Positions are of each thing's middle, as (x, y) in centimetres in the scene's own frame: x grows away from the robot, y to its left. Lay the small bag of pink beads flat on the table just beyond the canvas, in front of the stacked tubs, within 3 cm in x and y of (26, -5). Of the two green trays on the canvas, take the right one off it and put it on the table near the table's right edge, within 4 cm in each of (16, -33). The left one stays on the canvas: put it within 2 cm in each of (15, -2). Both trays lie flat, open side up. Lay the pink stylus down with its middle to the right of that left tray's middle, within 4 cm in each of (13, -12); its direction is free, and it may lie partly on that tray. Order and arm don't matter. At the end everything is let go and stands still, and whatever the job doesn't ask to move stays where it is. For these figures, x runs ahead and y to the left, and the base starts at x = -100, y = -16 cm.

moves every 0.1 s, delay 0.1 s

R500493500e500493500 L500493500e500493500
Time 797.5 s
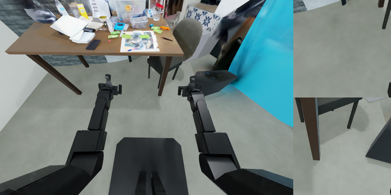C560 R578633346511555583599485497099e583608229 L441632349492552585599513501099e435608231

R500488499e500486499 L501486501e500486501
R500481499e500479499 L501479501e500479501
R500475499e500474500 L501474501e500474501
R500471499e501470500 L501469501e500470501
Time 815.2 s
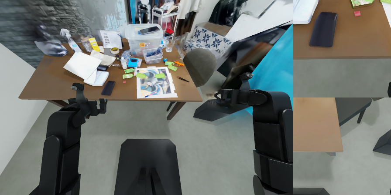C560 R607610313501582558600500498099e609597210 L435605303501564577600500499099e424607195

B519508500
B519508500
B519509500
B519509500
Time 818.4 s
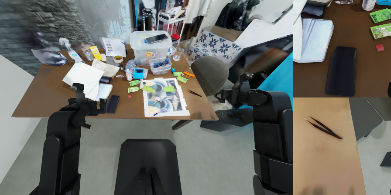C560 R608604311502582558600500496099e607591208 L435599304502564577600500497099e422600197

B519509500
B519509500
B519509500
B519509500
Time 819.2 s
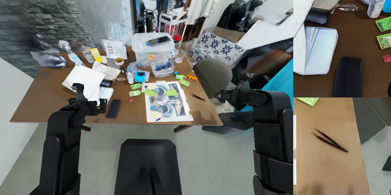C560 R609603319501582558600500498099e611590217 L437598309501564577600500499099e425600201

B519509500
B519509500
B519509500
B519508500
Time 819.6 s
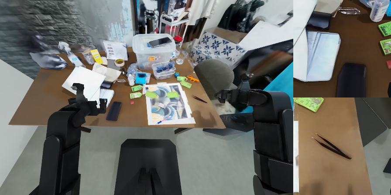C560 R608606312502582558600500496099e608593209 L436601305502564577600500497099e423602197

B519508500
B514506500
B510505500
B505503500
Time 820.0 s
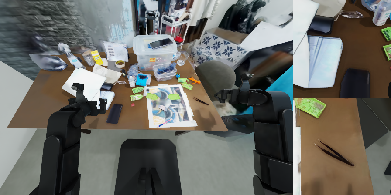C560 R610606310502582558600500496099e610593207 L438601303502564577600500497099e425602195

hold
hold
hold
R487503503499496500500
R474507505498493500500
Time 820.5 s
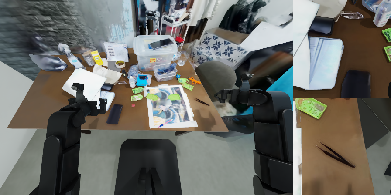C560 R609606310502582558600500497099e610593208 L438601303502564577600500497099e425602195

R456513508497486500500
R446512513497481500500e509495522
R441513516497477499500e514491531
R441516513495473497500
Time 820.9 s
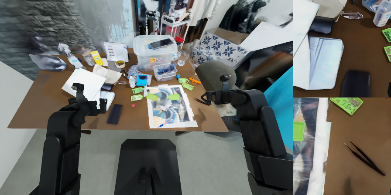C560 R590612313490584553598501519099e610594213 L438601303502564577600500497099e425602195

R443518515494473497494
R443520515493472497494
R441521515493472497494e499491556
R440522516494472497500e494490559
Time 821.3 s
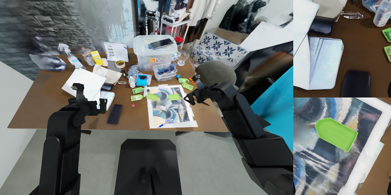C560 R565618318474588539582499558092e611592230 L438601303502564577600500497099e425602195

R444523515495472495500
R445523516494475495500
R443522514495477495495
R448520515496480495495e471489554
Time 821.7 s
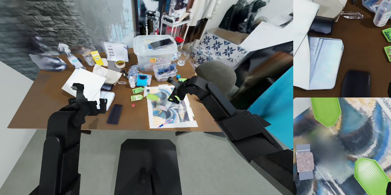C560 R540626323465591521551499586089e605590252 L438601303502564577600500497099e425602195

R460519514497486495500e475487545
R469517513498489495500
R474515510498494497500
R478513508498497497500
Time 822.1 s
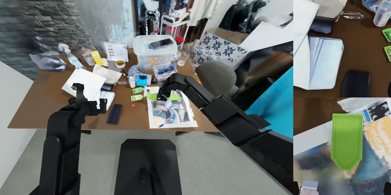C560 R521632328465593511531500595086e594588268 L438601303502564577600500497099e425602195

R492507507
R502503506e500494508
R506501505
R508502505
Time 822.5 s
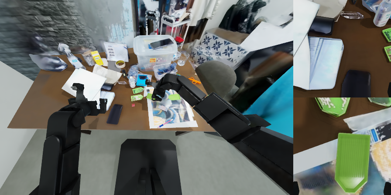C560 R515634328466593510528501596086e589588272 L438601303502564577600500497099e425602195

R508501505
R508501505
R508501505
R508501505
R508501505
R508501505
R506501504
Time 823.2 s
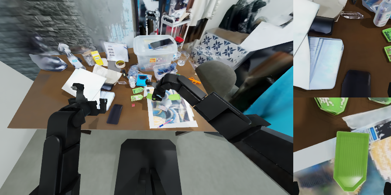C560 R516634329467594510529500596086e590587272 L438601303502564577600500497099e425602195

R503501502
hold
hold
hold
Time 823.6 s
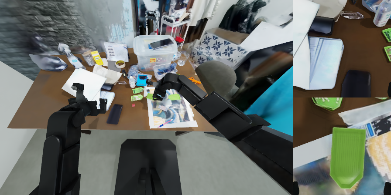C560 R517634330467594510529500596086e590587273 L438601303502564577600500497099e425602195

hold
R496507502500501500500
R491514504500502500500
R490520503500503499500
R484519501500503500500
R487518499
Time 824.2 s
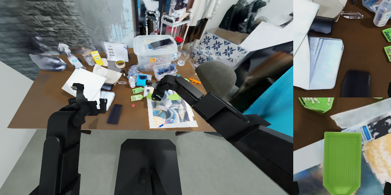C560 R515639332468594512533499594086e587587273 L438601303502564577600500497099e425602195

R490519497498501500500
R494518497
R494515496
R495512496
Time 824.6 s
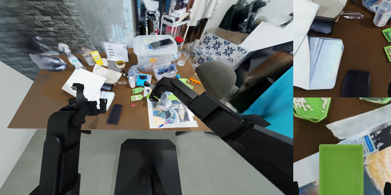C560 R513645333467594512535500594086e584588274 L438601303502564577600500497099e425602195

R495510496
R496509496
R496507496
R495506496
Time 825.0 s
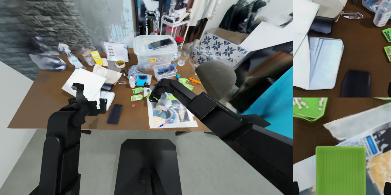C560 R513648333468594512536500593086e583588275 L438601303502564577600500497099e425602195

R495506496
R495506496
R496506496
R496505496500500499492
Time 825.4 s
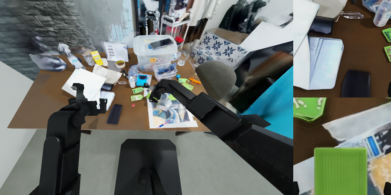C560 R513649333467594512535500593086e582589275 L438601303502564577600500497099e425602195

R496505495500500499492
R496504494499499500485
R497504495499499500485
R497504496499500500485
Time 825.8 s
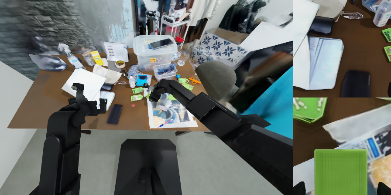C560 R512649334468594512535500594068e582589275 L438601303502564577600500497099e425602195

R498505495499500499485
R498505494499500499485
R496504494499499500485
R497504495499499500485
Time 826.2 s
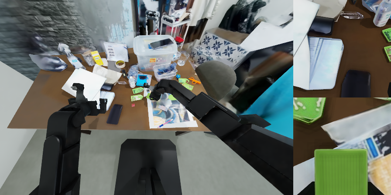C560 R512649334468594513536500593050e582589275 L438601303502564577600500497099e425602195

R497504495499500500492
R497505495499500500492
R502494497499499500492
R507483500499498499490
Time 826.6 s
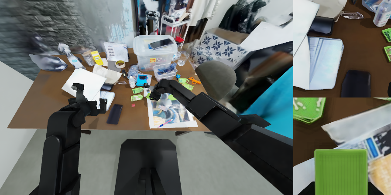C560 R512649334468594512535500594050e583588275 L438601303502564577600500497099e425602195

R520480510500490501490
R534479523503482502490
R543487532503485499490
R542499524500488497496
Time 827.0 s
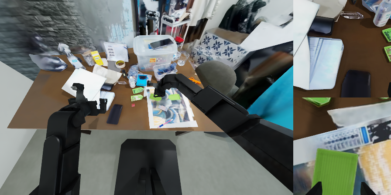C560 R520642337463593506516500599038e587581280 L438601303502564577600500497099e425602195

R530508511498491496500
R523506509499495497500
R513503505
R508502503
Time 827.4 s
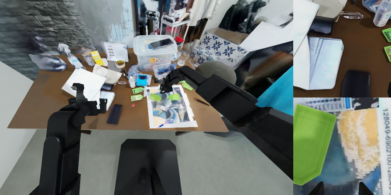C560 R530642342464593501504500600035e590572287 L438601303502564577600500497099e425602195

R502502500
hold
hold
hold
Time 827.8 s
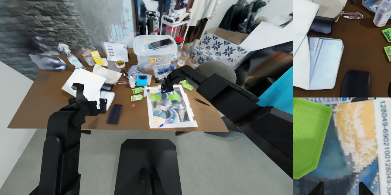C560 R531643343465594501505500600035e590572287 L438601303502564577600500497099e425602195

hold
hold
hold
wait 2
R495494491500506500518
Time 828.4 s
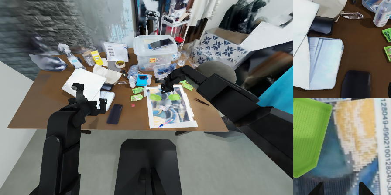C560 R532643343465594501504500600035e590572286 L438601303502564577600500497099e425602195

R490488482500512500518
R477481470501514505537
R476485462500516504529
R477483468501510505520
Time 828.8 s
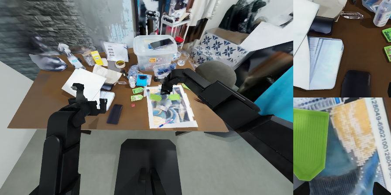C560 R530639339471595509526499597070e593578280 L438601303502564577600500497099e425602195

R478480475501503506507
R488486487501501503500
R494494491
R498499493
